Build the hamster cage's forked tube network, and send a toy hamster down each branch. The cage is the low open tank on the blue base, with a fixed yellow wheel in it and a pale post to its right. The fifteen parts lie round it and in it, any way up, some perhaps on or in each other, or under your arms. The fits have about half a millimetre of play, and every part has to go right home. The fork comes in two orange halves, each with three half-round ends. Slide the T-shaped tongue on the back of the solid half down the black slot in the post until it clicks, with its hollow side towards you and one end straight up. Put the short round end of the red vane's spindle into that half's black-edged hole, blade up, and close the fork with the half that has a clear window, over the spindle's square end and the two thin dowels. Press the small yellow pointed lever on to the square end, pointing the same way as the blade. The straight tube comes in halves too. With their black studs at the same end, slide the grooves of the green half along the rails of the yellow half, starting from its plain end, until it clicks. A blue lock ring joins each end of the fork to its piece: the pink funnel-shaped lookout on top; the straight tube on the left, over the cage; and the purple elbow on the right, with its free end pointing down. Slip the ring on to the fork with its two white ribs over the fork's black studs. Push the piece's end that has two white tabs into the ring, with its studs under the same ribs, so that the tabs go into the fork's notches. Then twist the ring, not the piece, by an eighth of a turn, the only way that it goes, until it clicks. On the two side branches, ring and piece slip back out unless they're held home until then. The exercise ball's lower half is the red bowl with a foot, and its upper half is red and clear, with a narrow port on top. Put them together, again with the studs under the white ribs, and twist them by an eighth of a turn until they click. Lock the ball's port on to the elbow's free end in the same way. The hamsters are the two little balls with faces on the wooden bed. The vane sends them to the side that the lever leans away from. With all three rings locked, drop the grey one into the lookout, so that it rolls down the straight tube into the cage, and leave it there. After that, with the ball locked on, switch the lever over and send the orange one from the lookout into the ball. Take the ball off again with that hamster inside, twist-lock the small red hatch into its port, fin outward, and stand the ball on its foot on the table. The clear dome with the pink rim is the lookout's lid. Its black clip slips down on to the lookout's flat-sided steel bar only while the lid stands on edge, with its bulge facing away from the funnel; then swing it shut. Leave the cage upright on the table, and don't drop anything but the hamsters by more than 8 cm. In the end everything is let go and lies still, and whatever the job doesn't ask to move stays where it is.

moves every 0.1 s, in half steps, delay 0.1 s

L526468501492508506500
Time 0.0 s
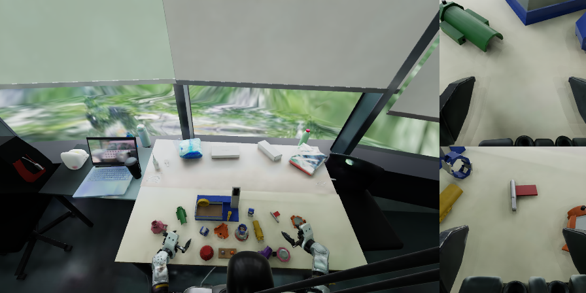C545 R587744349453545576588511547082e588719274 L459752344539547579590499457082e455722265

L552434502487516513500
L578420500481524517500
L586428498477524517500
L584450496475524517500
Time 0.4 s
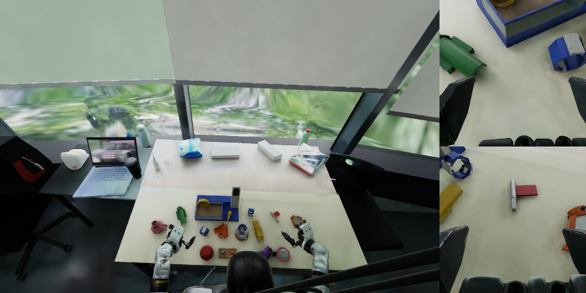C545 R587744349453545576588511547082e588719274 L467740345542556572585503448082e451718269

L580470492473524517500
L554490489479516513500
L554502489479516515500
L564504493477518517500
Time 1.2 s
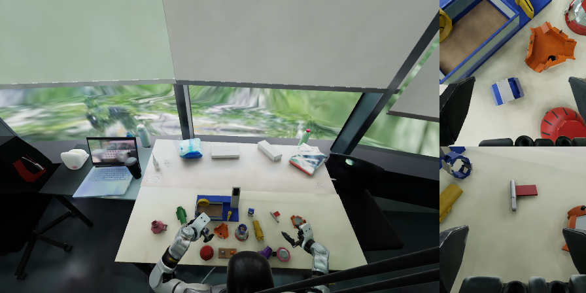C545 R587744349453545576588511547082e588719274 L491733346545576547568504427082e451711293

L534532496483510513500
L528532499486508511500e513486527
L528526503490508510500e511484527
L524522501490508506500
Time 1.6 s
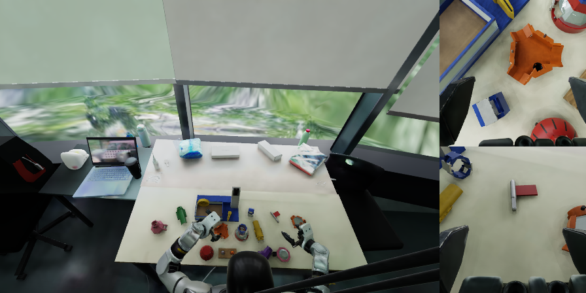C545 R587744349453545576588511547082e588719274 L498737345542583537562503422082e455709300

L522516503494506504500
L516514505496504502500
L514510505498504502500
L512508507
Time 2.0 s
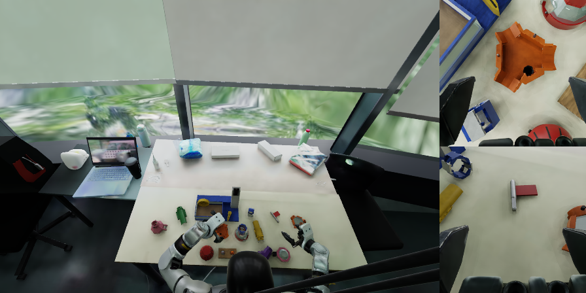C545 R587744349453545576588511547082e588719274 L501741344541586530559500419082e457708303

L512506509500502502500
L513506511500502504500e503482514
L507502512e499478512
L508500504
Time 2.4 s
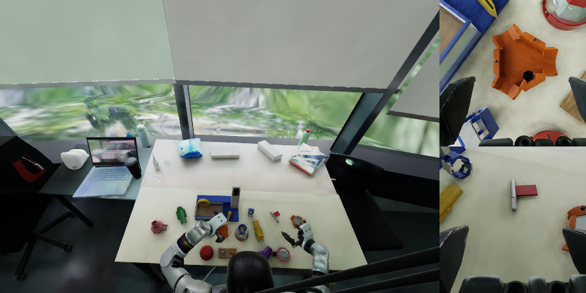C545 R587744349453545576588511547082e588719274 L503743345539587529557502418082e458707304

L504498504
L502492508
L502492508
L500492508
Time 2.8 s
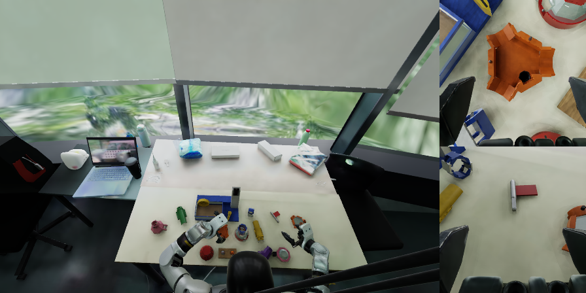C545 R587744349453545576588511547082e588719274 L503744344540588528557500418082e458706305

L500492510
L502492508
L502492508
L500490508
L500490508
L502492508
L500492510
L500490510
L500490510
L500492510
L500492508
L500492508
L500492508
L500492508
L500492508
L500492508
L500494506
L500496504
hold
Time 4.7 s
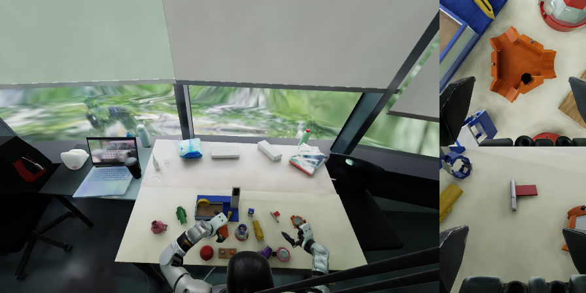C545 R587744349453545576588511547082e588719274 L504743345540587529557501418082e458706305

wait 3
L508516504
L514530507
L516536509500498500500
L510532508
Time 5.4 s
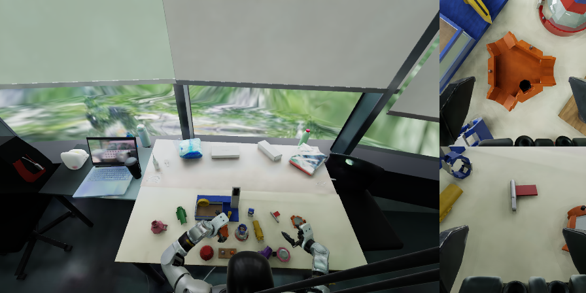C545 R587744349453545576588511547082e588719274 L506746346541587528557500418082e459707305

L508526506
L506522506
L506520504e500496502
L506520504e500496502
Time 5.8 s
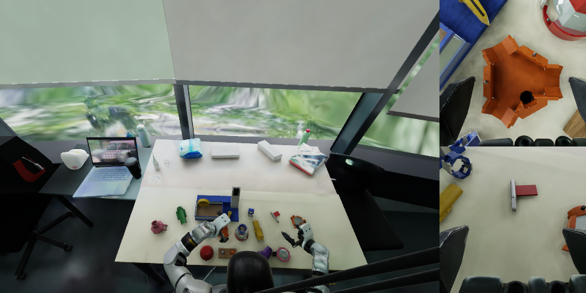C545 R587744349453545576588511547082e588719274 L507749347540587529558501418082e461709306

L508518502
L510518502
L508512502
L506506502500502500460
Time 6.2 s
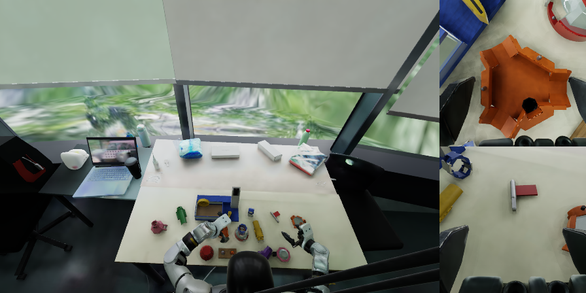C545 R587744349453545576588511547082e588719274 L508752348540587529558500419082e461708306

L502504502500502500460
L502502500500502500460
L502502500500500500460
L502502498500500500460
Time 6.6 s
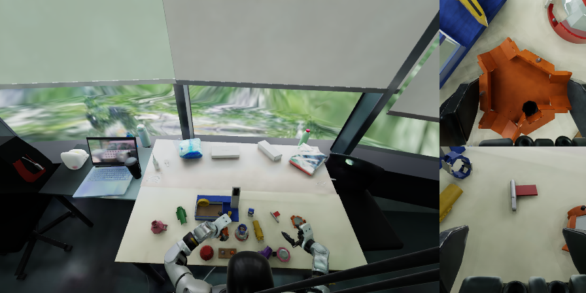C545 R587744349453545576588511547082e588719274 L508753348540587528558500418068e461708307

hold
hold
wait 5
R467472516490496510488 L500464498
R433446529483494519488 L500428498502500500490
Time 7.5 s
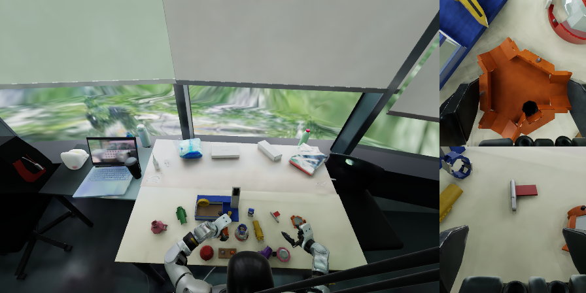C545 R586744350453545576587512547080e589718275 L508752348540587529558500419068e461708307

R419438532479492525493 L502424506514498495490
R427448526479494523500 L503444514524496495490
R437454521479494521500 L503460520530494493490
R461472512485496513500 L503472516522496495490
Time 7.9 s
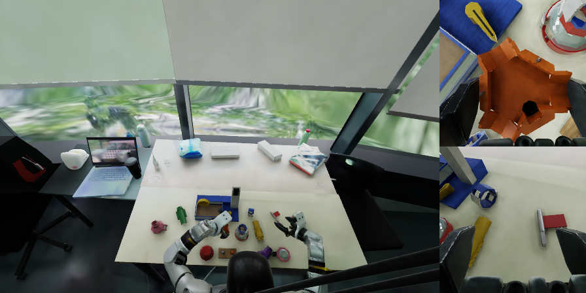C545 R574733356445546569583527549070e589716283 L509742349541584536559506420068e461707307

R461474512487496513500 L505472516522496493490e486492491
R453466516485496515500 L505470520526494493490e484492491
R437452525483494521500 L509470518530494491490
R457474512485496515500 L511480512520498493490
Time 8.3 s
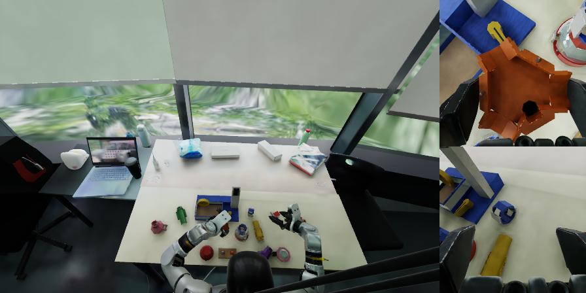C545 R566725360439546565579536549070e587712290 L509738352542577549562515423068e458707305

R456478510485496515500 L505474516522496495490
R449466516485494517500 L503470520528494495490
R435452525483492521500 L503466524534494492490
R459474514485494513500 L501472520526496495490
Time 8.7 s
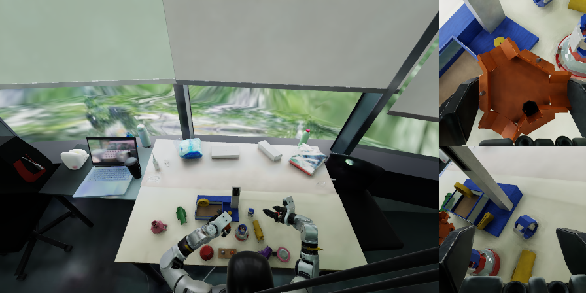C545 R558718363434545560574547547070e584708298 L510736353543569558564522427068e458709303

R457476512485494513500 L501470520526494495490
R449466516485494515500 L501470522528494495490
R435452523483492519500 L503466524532494492490
R457472514487494513500 L503472518524496495490
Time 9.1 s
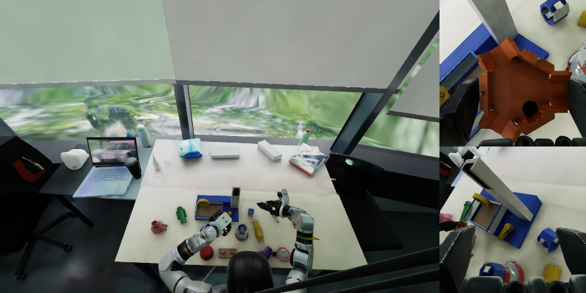C545 R550711367428543554569557545070e579702306 L511732356544558569567530432068e457711301

R457476514485494513500 L503474516524496495490
R449466518485494513500 L505472516528494493490
R437454525483494517500 L505468520534494492490
R459476516486496511500 L505474514526496495490
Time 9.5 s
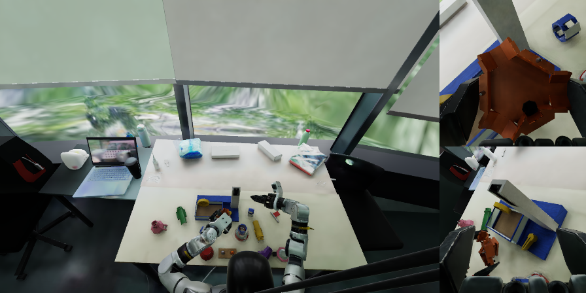C545 R541704371422540548561567543070e574695311 L511729359543546577571536439068e457713299

R482496505492498504500 L505468518530496495490
R494502500 L507462520538494492490
R492494498e506490498 L507454526548492490490
R492494498e506490498 L505452528550490490490
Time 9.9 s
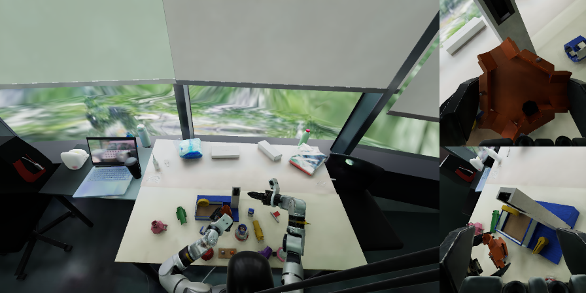C545 R539703372421540547559571539070e571690314 L512724362542529586574543449068e457715297

R488490499 L505452528550490490490
R488492499 L505452526550490490490
R492490500 L505454524550490490490
R492488500 L505456522550492492490
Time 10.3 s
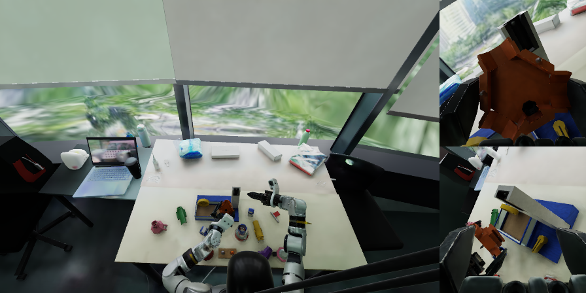C545 R539704372421541546559571539070e572690313 L513716367537501593581549467068e460719296

R492490500 L505470514534494496490
R492488498 L505472512530496497490
R492488498 L506468510530496495490
R492488498 L507470512532496494490
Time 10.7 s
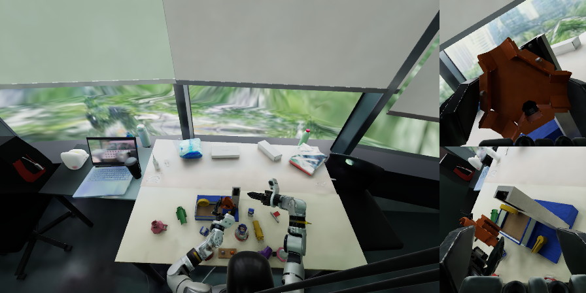C545 R539704372421541546559570539070e572690313 L514711370532481593584551481068e464721297

R492490498 L506478506522498497490
R492490498 L506482504518500499490
R492490498 L506480504518500497490
R492490498 L508478506522498497490
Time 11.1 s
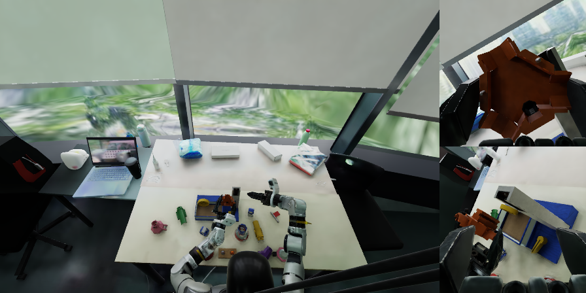C545 R539704372421541546560570539070e572690313 L514708372529469591586550489068e467722298

R492490498 L508478506522498497490
R494492498e506488498 L508478506522498497490
R494492500e506488498 L506484502514500497490
R492492500 L506490498508502500490
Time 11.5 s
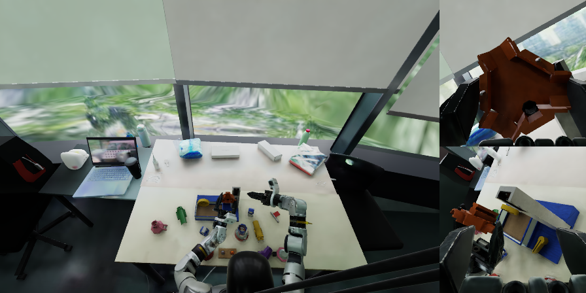C545 R539703372421541546559570539070e573690313 L514706374526459587587549497068e470722300

R492494500 L506492496
R496492500 L506494498
R496492500 L506494498
R496492500 L506494498
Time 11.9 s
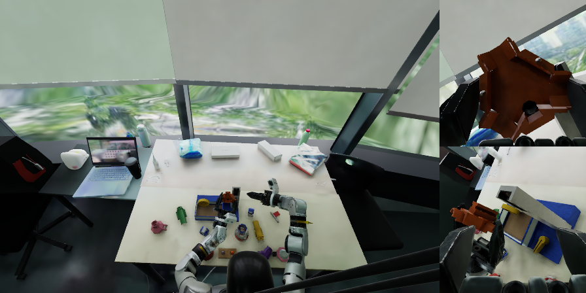C545 R538703372421540546559571539070e573689313 L514705374526458587587549497068e470722301

R496492500 L506492496
R496492500 L506492496
R496492500 L508492496
R496492500 L508492496
R496492500 L506492496
R496492500 L506492496
R496492500 L506492498
R496492500 L506492496
R496492500 L508492496
R496492500 L508492496
R496492500 L506492498
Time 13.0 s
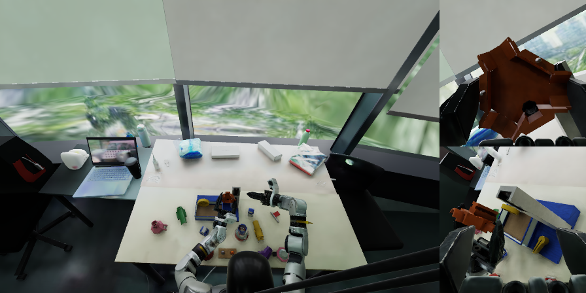C545 R538703372421541546559570539070e573689313 L514706374526458587587549498068e470722301

R498494500 L506492496
R498496500 L506492496
R498496500 L508492496
L508492496
L508492496
L506492496
L506492496
L506492498
L506492498
L506492498
L506494498
L506494498
L520480507
L535464516502500502490
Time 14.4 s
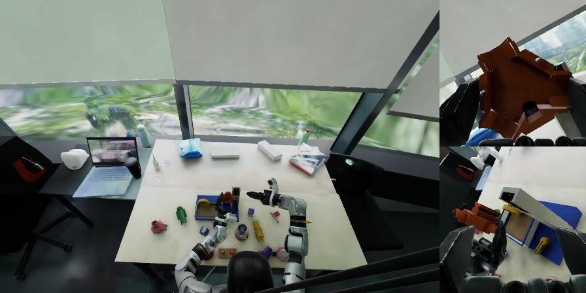C545 R538702372421540546559570540070e573688313 L515705374526457586587549498068e471721301

L541458526
L539464528
L529482523
L519498517498498502490
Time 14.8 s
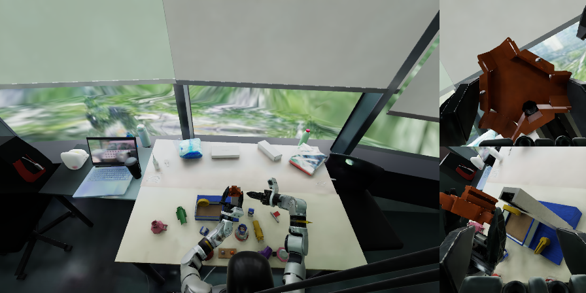C545 R538702372421540546559570540070e573688313 L522697378527456586587550498068e476719306

L513504513
L514502509
L512498505
L508496502
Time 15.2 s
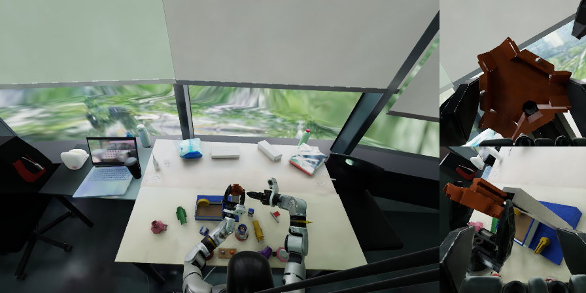C545 R538702372421540546559570540070e573688313 L524698380526458587587550499068e479718308

L506494500
L506494498
L506492498
L506492498
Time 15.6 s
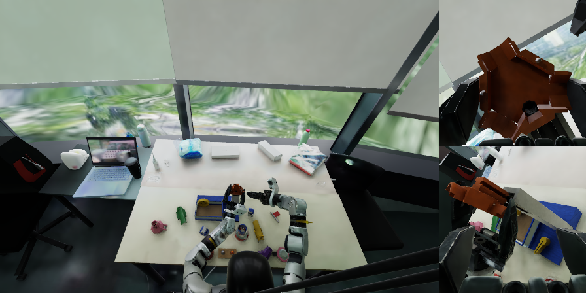C545 R538702372421540546559570540070e573688313 L524699381526458587587550499068e479718308

L506492498
L506492498
L506492498
L506492498
L506494498
L504498498
hold
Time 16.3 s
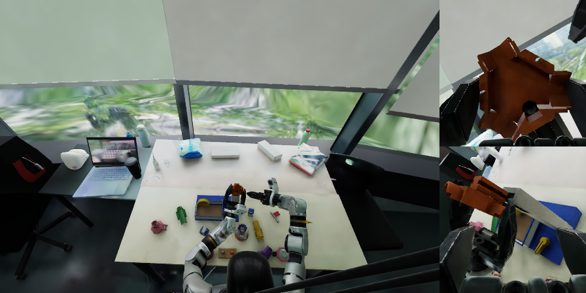C545 R538702372421540546559570540070e573688313 L525698381526457586587550499068e479718308

hold
L500502500
L500504500500500502490
L500510502
L500514502
L500516502
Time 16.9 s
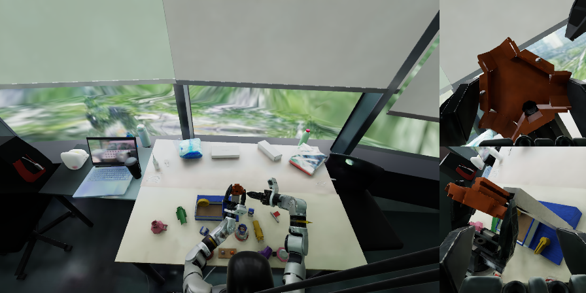C545 R538702372421540546559570540070e573688313 L525699381527457586586551498068e479718308

L500516500
L500512500
L500510500
L500510500
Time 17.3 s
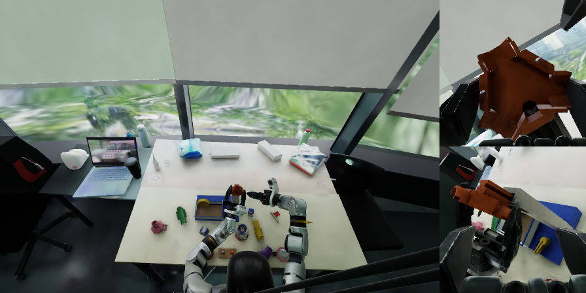C545 R538702372421540546559570540070e573688313 L525700381527456586586550499068e480718308

L500508500
L498508500
L498508500
L498508502
L498508502
L498508500
L498508500
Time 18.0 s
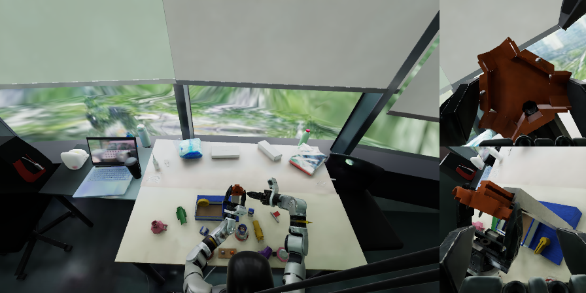C545 R538702372421540546559570540070e573688313 L525700381527456586586550499068e480718308

L498508502
L498506502
L498508502
L500508502
L498506502
L498508502
L498506502
L498506502
L498506500
L498506502
L500506502
L498506502
L498508502
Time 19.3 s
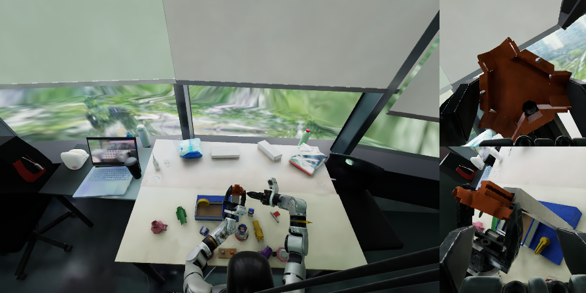C545 R538702372421540546559570540070e573688313 L525700381527456586586550499068e480718308

L498506502
L498506502
L498506502
L498506502
L498514502494500502490
L498518502494498502490
L498524502492498504490
L498526502494498504490
L500530502494500502490
L498534502494500502490
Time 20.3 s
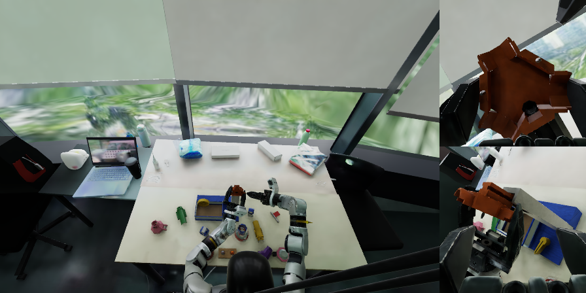C545 R538702372421540546559570540070e573688313 L525702381527457586586551499068e480718308

L498524502
L498520502
L498520502
L498524502
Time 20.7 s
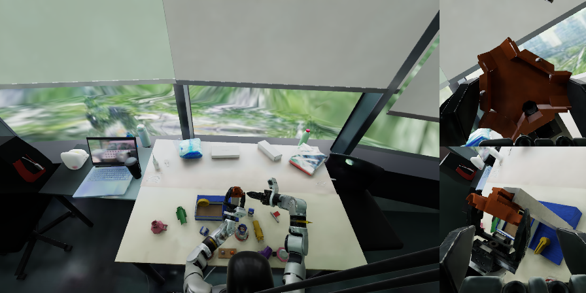C545 R538702372421540546559570540070e573688313 L525705381527458587586551498068e481719307

L498522502
L498522502
L498526502
L498528502
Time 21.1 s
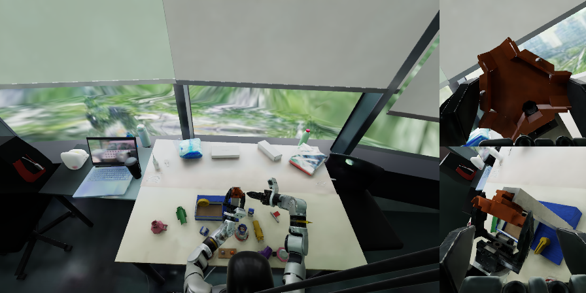C545 R538702372421540546559570540070e573688313 L525707381527458587586551498068e481719307

L498524502
L498524502
L498524502
L498526502
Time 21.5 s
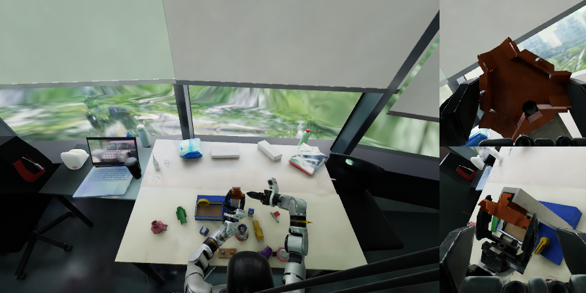C545 R538702372421540546559570540070e573688313 L525709381527458587586551498068e482719307

L498522502
L498520502
L498522502
L498520502496498502490
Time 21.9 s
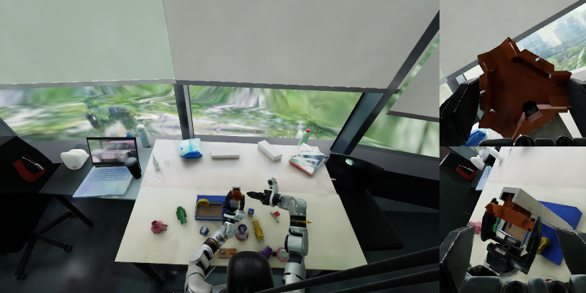C545 R538702372421540546559570540070e573688313 L525712381527458587586551498068e483720307

L498524502494498504490
L496530502492496506490
L496530502492496506490
L496528502492498504490
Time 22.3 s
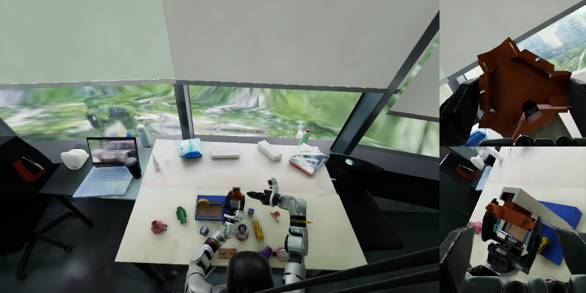C545 R538702372421540546559570540070e573688313 L525712381527457586587550498068e484719307

L496528502492498504490
L496528502492498504490
L496528502492498506490
L496528502492498506490
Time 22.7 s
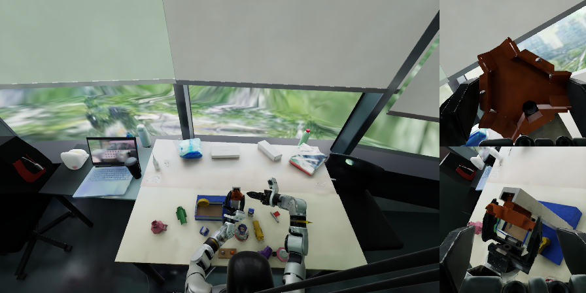C545 R538702372421540546559570540070e573688313 L525712381527457586587550498068e484719307

L498528502492498506490
L498528502492498506490
L496528502492498506490
L496528502490498506490
L498528502490498506490
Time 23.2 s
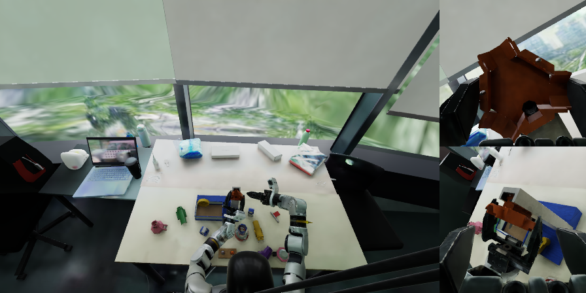C545 R538702372421540546559570540070e573688313 L525712381527456586587550499068e484719307

L498514502496498502490
L500500500500500500490
L500502500500500500514
L500504500500500500511
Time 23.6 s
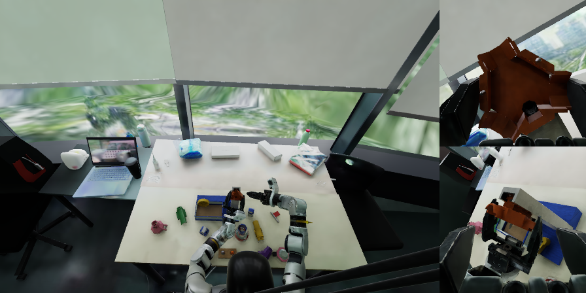C545 R538702372421540546559570540070e573688313 L525712381526457586587550499068e484719307

L500504502498500500509
hold
hold
hold
